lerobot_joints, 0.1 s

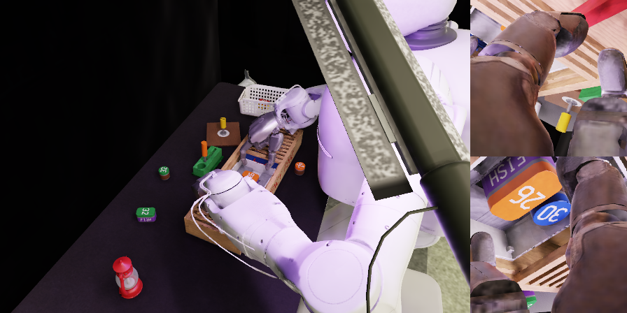R joints 26 -35 38 116 -125 31 -35, 343 -18 67, -3 24 -97, -100 -8 1, 59, tips -56 -60 202, -53 -131 202, -26 -77 96, -5 -81 91, 14 -87 80. L joints 22 -71 49 115 -108 13 0, 358 188 104, -7 -36 -93, 98 -18 0, 16, tips -40 83 193, -39 105 192, -22 72 103, -2 75 100, 16 82 88. Camera 82 756 804, 30 -69 -66, -91 -40 1
{"right_j1.pos": 26.2, "right_j2.pos": -35.3, "right_j3.pos": 38.0, "right_j4.pos": 115.6, "right_j5.pos": -124.5, "right_j6.pos": 30.6, "right_j7.pos": -34.5, "right_grip.pos": 63, "right_thumb_x.pos": -55.9, "right_thumb_y.pos": -59.8, "right_thumb_z.pos": 201.9, "right_index_x.pos": -53.0, "right_index_y.pos": -131.0, "right_index_z.pos": 202.0, "right_middle_x.pos": -25.6, "right_middle_y.pos": -77.0, "right_middle_z.pos": 96.2, "right_ring_x.pos": -5.2, "right_ring_y.pos": -81.2, "right_ring_z.pos": 91.4, "right_little_x.pos": 14.0, "right_little_y.pos": -86.7, "right_little_z.pos": 80.5, "left_j1.pos": 21.8, "left_j2.pos": -71.2, "left_j3.pos": 49.2, "left_j4.pos": 114.5, "left_j5.pos": -108.5, "left_j6.pos": 12.6, "left_j7.pos": 0.3, "left_grip.pos": 17, "left_thumb_x.pos": -39.9, "left_thumb_y.pos": 83.1, "left_thumb_z.pos": 193.3, "left_index_x.pos": -38.8, "left_index_y.pos": 104.9, "left_index_z.pos": 191.9, "left_middle_x.pos": -21.9, "left_middle_y.pos": 71.9, "left_middle_z.pos": 103.0, "left_ring_x.pos": -2.0, "left_ring_y.pos": 75.2, "left_ring_z.pos": 100.1, "left_little_x.pos": 16.2, "left_little_y.pos": 82.2, "left_little_z.pos": 87.7}

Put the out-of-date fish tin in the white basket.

{"right_j1.pos": 28.8, "right_j2.pos": -27.5, "right_j3.pos": 32.2, "right_j4.pos": 107.6, "right_j5.pos": -130.0, "right_j6.pos": 31.8, "right_j7.pos": -37.9, "right_grip.pos": 66, "right_thumb_x.pos": -55.6, "right_thumb_y.pos": -60.5, "right_thumb_z.pos": 201.9, "right_index_x.pos": -52.6, "right_index_y.pos": -130.1, "right_index_z.pos": 202.0, "right_middle_x.pos": -25.6, "right_middle_y.pos": -77.0, "right_middle_z.pos": 96.2, "right_ring_x.pos": -5.2, "right_ring_y.pos": -81.2, "right_ring_z.pos": 91.4, "right_little_x.pos": 14.0, "right_little_y.pos": -86.7, "right_little_z.pos": 80.5, "left_j1.pos": 21.8, "left_j2.pos": -71.2, "left_j3.pos": 49.2, "left_j4.pos": 114.5, "left_j5.pos": -108.5, "left_j6.pos": 12.6, "left_j7.pos": 0.3, "left_grip.pos": 19, "left_thumb_x.pos": -39.7, "left_thumb_y.pos": 83.7, "left_thumb_z.pos": 193.0, "left_index_x.pos": -38.7, "left_index_y.pos": 104.4, "left_index_z.pos": 191.7, "left_middle_x.pos": -21.9, "left_middle_y.pos": 71.9, "left_middle_z.pos": 103.0, "left_ring_x.pos": -2.0, "left_ring_y.pos": 75.2, "left_ring_z.pos": 100.1, "left_little_x.pos": 16.1, "left_little_y.pos": 82.4, "left_little_z.pos": 87.6}
